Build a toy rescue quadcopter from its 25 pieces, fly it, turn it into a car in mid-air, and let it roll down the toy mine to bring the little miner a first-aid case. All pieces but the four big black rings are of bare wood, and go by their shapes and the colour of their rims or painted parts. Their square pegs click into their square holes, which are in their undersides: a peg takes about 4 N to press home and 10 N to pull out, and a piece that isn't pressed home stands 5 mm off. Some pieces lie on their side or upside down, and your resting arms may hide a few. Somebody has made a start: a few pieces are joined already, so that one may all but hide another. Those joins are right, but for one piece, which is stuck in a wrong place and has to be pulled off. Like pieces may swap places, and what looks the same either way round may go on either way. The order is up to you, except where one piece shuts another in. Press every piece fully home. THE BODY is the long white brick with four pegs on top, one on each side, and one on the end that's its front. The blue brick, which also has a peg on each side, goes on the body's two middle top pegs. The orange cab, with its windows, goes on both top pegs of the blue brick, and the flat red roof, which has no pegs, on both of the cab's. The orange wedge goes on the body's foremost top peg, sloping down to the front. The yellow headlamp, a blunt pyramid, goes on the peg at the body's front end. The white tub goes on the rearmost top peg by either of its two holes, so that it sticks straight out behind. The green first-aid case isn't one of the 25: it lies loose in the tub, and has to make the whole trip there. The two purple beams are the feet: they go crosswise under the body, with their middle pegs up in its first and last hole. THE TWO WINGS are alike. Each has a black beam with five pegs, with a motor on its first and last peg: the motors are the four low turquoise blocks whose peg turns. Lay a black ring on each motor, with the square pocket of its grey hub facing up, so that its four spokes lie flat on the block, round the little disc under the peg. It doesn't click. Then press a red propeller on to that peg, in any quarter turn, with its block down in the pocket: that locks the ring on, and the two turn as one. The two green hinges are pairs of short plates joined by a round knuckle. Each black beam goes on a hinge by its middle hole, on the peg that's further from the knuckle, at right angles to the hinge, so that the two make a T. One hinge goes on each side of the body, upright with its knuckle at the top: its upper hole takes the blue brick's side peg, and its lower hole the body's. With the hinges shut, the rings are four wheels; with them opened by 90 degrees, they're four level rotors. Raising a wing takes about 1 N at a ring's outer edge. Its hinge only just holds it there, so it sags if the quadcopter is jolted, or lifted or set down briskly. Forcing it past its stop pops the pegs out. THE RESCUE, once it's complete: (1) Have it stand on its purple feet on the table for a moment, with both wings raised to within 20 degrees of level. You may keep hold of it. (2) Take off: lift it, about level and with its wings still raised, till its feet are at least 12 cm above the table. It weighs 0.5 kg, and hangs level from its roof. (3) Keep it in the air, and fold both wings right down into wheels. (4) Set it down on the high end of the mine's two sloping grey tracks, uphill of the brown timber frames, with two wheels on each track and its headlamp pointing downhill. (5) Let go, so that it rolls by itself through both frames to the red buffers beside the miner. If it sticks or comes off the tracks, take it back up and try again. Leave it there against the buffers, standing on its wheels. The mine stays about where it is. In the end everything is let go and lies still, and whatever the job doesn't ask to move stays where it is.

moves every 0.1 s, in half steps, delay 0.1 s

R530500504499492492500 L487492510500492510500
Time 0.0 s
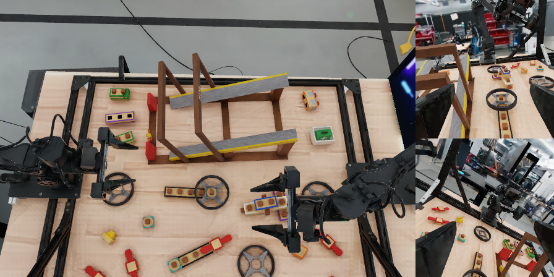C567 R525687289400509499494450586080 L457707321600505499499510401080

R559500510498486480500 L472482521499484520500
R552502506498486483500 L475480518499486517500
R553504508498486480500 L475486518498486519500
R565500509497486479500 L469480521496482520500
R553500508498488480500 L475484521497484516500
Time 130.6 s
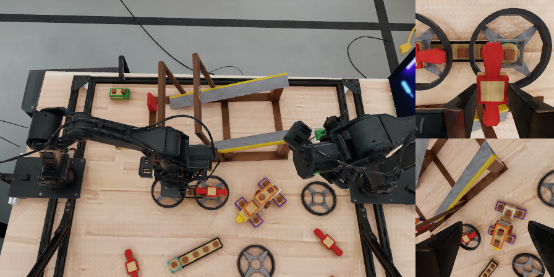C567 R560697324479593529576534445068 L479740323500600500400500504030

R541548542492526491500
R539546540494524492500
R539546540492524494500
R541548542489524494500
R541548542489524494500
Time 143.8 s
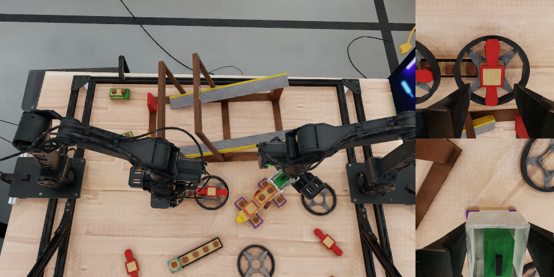C567 R557733322499600500563501422052 L473739316500600500400500503045

R501514498
R503512500
R500512500500498500490
R500512500
R500510500
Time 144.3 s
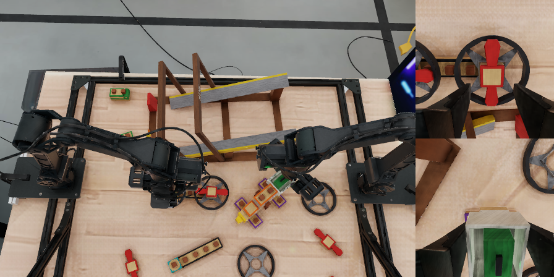C567 R557737321499600500564501423052 L473739316500600500400500503045

R500504500
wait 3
R500504500
R502510501
R501510498
R503512500
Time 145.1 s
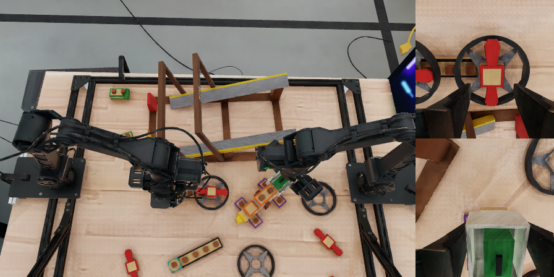C567 R557738321499600500564501423052 L473739316500600500400500503045

R502510501
R503512500
R500500500
R500500500500500500490
R495500503
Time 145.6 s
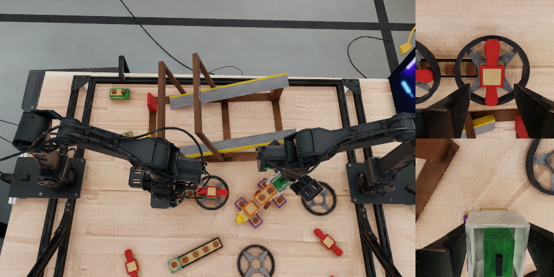C567 R557739321499600500563501423052 L473739316500600500400500503045

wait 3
R501478498
R503452497
R500418497499498507490
R503400500500498513490
R501388498499498517490
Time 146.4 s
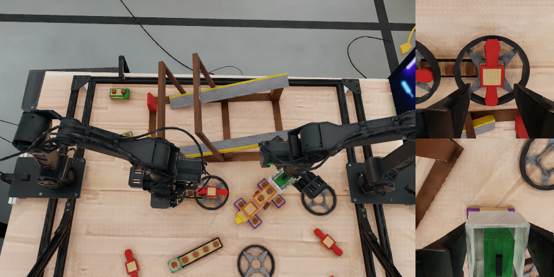C567 R556725321495600500564503423052 L473739316500600500400500503045

R502388501500500516490
R497396495500500516490
R493402489500500516490
R491440485498500509490
R489476485
